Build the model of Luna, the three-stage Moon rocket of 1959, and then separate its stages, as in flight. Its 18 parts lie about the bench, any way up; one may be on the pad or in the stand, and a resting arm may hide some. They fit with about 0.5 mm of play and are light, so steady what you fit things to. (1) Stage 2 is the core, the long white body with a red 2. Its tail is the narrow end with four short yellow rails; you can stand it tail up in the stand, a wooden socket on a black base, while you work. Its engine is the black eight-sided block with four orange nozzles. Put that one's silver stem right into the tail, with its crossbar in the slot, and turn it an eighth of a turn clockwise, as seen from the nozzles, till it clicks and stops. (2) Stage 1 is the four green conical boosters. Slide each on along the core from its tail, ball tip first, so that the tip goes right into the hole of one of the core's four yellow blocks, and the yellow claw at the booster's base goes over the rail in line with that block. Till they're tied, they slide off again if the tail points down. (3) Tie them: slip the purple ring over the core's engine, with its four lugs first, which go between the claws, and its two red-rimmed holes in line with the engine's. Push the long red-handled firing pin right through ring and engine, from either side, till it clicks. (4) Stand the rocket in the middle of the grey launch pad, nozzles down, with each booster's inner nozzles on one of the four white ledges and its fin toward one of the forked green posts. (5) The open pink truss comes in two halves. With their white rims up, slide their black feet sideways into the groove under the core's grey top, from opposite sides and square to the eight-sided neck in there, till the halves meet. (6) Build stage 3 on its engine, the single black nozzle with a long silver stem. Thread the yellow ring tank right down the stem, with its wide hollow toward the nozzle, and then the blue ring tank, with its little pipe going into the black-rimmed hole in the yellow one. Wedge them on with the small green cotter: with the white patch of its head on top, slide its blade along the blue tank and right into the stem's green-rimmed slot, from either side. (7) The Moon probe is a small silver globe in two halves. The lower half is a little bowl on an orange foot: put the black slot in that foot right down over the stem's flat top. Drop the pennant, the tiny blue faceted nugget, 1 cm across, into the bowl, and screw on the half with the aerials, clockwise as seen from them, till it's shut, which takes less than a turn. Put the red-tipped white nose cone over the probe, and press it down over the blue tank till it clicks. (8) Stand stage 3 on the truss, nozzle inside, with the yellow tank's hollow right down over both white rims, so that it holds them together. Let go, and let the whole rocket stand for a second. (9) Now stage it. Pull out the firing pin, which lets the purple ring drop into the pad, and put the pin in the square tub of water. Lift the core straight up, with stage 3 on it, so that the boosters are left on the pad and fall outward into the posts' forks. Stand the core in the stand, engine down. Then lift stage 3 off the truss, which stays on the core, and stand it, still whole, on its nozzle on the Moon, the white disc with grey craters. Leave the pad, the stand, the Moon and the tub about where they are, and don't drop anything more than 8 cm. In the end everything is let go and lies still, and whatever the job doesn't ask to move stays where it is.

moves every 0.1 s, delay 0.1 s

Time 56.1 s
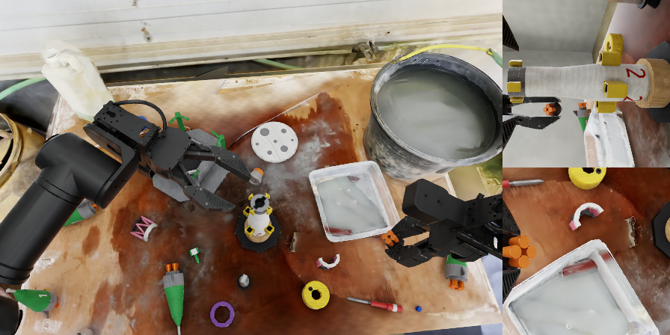C564 R567663288475596508536502593032e633589222 L495644306587526458543500590060e400628253

hold
hold
hold
hold
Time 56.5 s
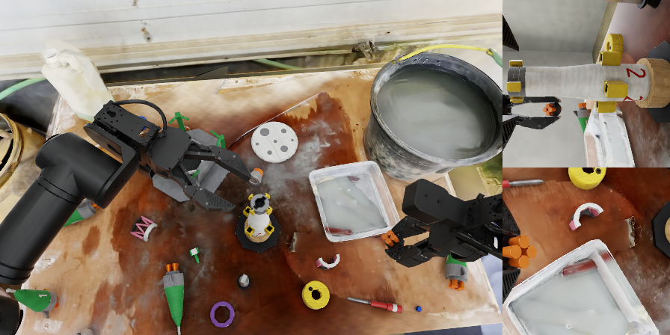C564 R567662288475596508536502593032e633589222 L495644306587526458544500590060e400628253

hold
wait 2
R486498506500498506490
R472496511501496512490
R478497511501497510490
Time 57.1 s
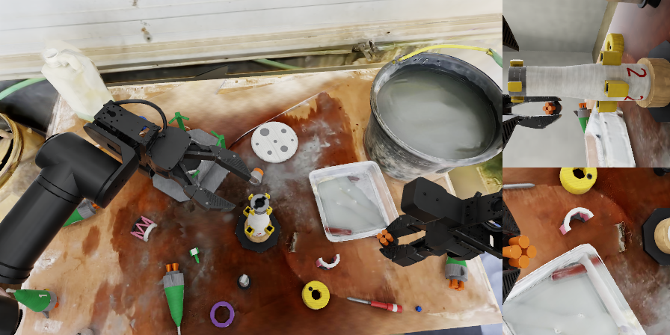C564 R563662289469595507533504594032e632589223 L495644306587526458544500590060e400628253

R478495510501497510490
R471492512501496512490
R479494510501497509490
R479492511502496509490
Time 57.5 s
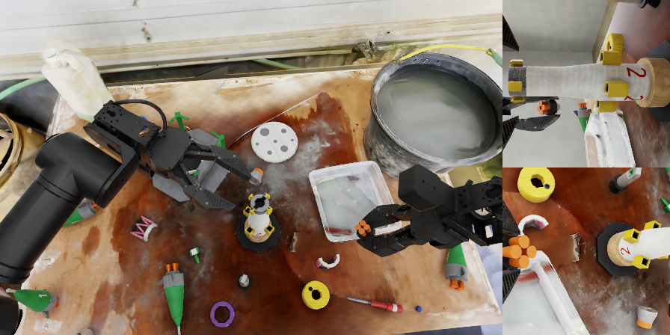C564 R552659293454588506527508596032e632588224 L495644306587526458544500590060e400628253

R472489512502495513490
R480492509501496509490
R482491509502496509490
R474485511503494512490
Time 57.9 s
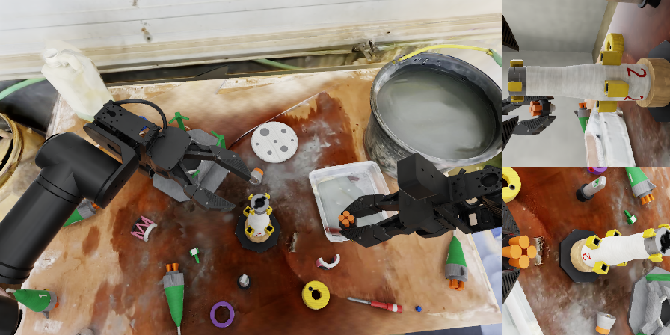C564 R542655296440580504519509598032e632587227 L495644306587526458544500590060e400628253

R482490508501496509490
R481488508502495509490
R474482510504493513490
R473479510504492514490
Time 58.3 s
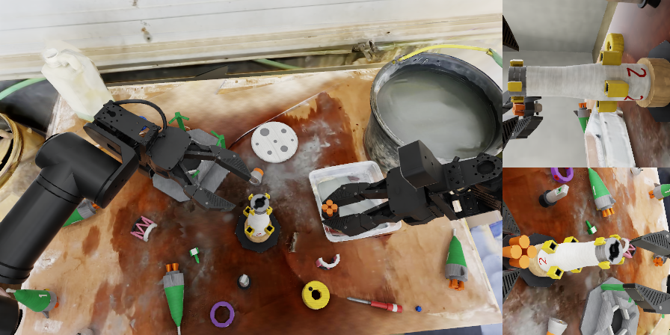C564 R531648300427569501509508599032e632585231 L495644306587526458544500590060e400628253

R475480510504492513490
R476479509505491512490
R478479508505490512490
R489489505503495507490
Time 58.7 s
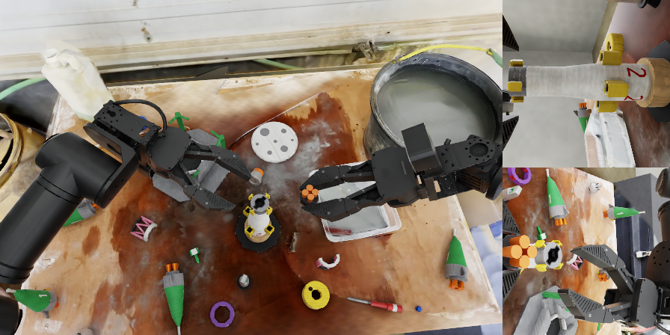C564 R520637303415553495495501600032e630581239 L495644306587526458544500590060e400628253

R499501502
R501502500
hold
hold
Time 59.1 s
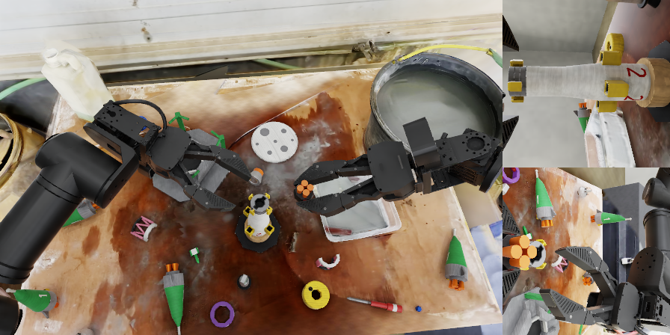C564 R518636303413549493492500600032e629580242 L495644306587526458544500590060e400628253

L507508495
L514516489500500499500
L512513489
L511512491e497496501
L511511494e496494502
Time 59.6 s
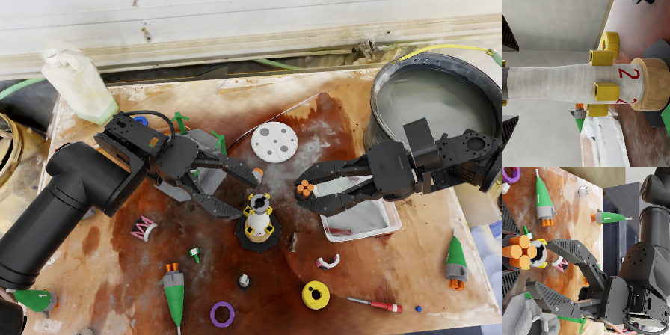C564 R518636304413549494493500600032e629580242 L499648304587525458543500590060e400630252

L508514493
L508510494
L508508495
L507507495e499497502
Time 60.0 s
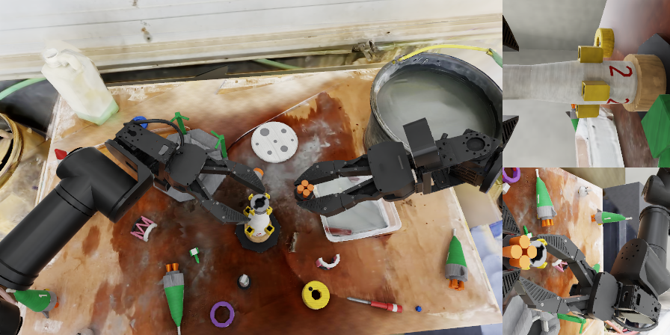C564 R518636304413549494493500600032e629580242 L502652302587526458543500590060e400629253

L506506496e497495503
L504507497
L504506497
L504505497
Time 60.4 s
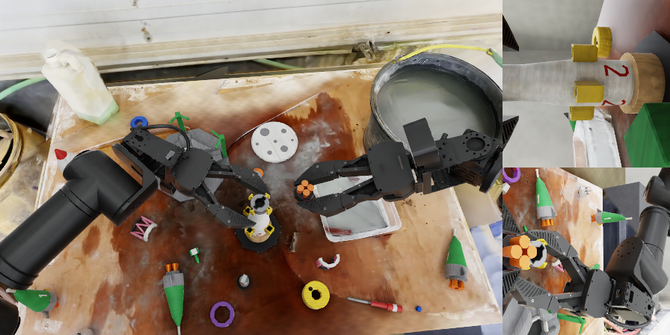C564 R518636304413549494493500600032e629580242 L504654301587525458543499590060e400628253

L504505497
L504504497
L503503498e498496502
L502502498e498495502
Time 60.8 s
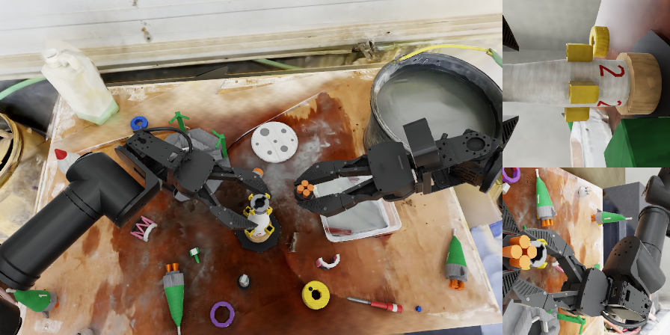C564 R518636304413549494493500600032e629580242 L505655300587525458543500590060e400628253

L500501499500500500460
L500500500500500500460
L500500500500500500460
L500501499500500500467
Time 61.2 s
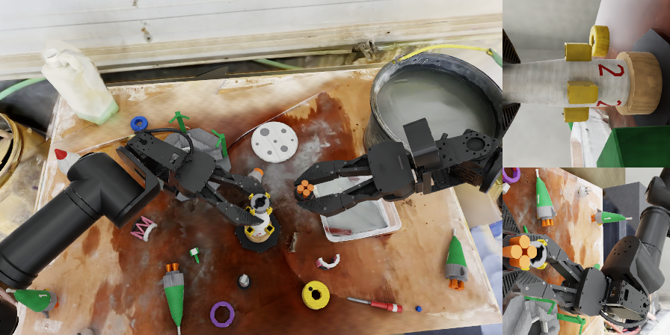C564 R518636304413549494493500600032e629580242 L506655300587525458543500590034e399627254

L500501499500500500467
L500500499500500500467
L500500500
L500500500
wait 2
L501500501499492500490
L501500501499485500490
